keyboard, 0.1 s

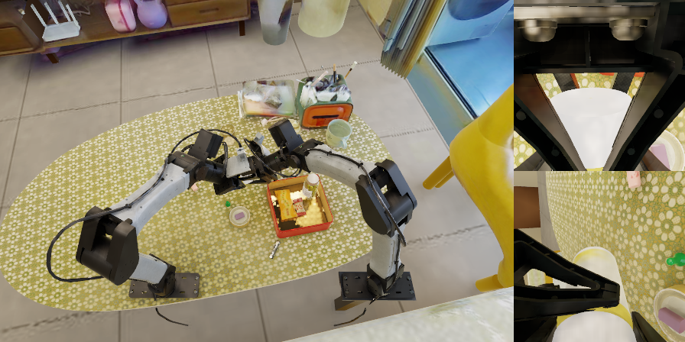R -51 826 437, -86 47 -21, 43 88 19, 41. L -61 829 435, 57 79 22, 26 8 -96, 40. Camera 977, -1 87 49, 100 1 0

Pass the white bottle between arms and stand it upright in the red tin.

R> s1 x8 L> z19
